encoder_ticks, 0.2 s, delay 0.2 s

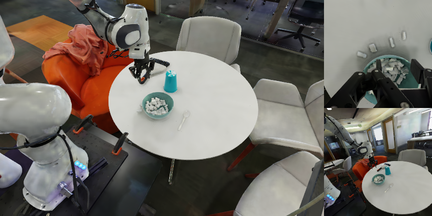R joints 33 20 -33 -134 17 150 100, 512 -21 171, 0 -1 -100, 91 -42 0, 50. Camera -67 -420 756, 58 29 -76, 45 -89 0
2422,2279,1668,518,2246,3754,3180,50

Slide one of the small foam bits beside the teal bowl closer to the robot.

done
